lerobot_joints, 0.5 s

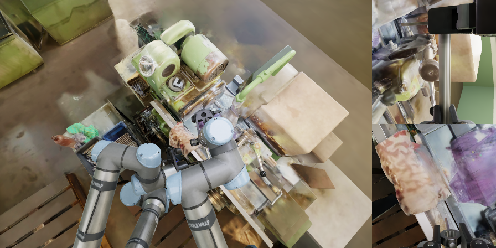R joints -30 -105 -61 -99 90 6, 423 166 597, 5 7 -100, 81 -58 0, 22. L joints -64 -60 -112 -229 -38 130, 363 94 589, 76 -51 -41, 28 -30 91, 11. Camera 276 148 1338, 20 17 -97, 62 -78 0
{"right_j1.pos": -29.6, "right_j2.pos": -105.1, "right_j3.pos": -61.1, "right_j4.pos": -99.1, "right_j5.pos": 89.5, "right_j6.pos": 5.7, "right_grip.pos": 26, "left_j1.pos": -63.9, "left_j2.pos": -60.4, "left_j3.pos": -112.3, "left_j4.pos": -229.0, "left_j5.pos": -37.9, "left_j6.pos": 130.2, "left_grip.pos": 13}

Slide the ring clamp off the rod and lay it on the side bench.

{"right_j1.pos": -29.8, "right_j2.pos": -111.8, "right_j3.pos": -44.0, "right_j4.pos": -109.5, "right_j5.pos": 89.6, "right_j6.pos": 5.4, "right_grip.pos": 0, "left_j1.pos": -63.9, "left_j2.pos": -60.4, "left_j3.pos": -112.3, "left_j4.pos": -229.0, "left_j5.pos": -37.9, "left_j6.pos": 130.2, "left_grip.pos": 0}
